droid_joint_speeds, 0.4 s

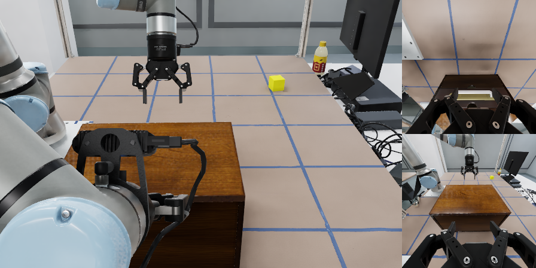R joints 64 -99 119 -76 -43 -133, 402 -202 267, -1 82 -57, 100 1 0, 88. L joints -73 -78 -124 -75 66 -72, 400 242 202, 0 -43 -90, 100 1 0, 88. Camera 492 -603 624, 1 85 -52, 100 -1 0

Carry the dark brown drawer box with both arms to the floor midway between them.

[0.00, 0.00, 0.00, 0.00, 0.00, 0.00, 0.00, 0.00, 0.00, 0.00, 0.01, 0.00, 0.00, 0.00]
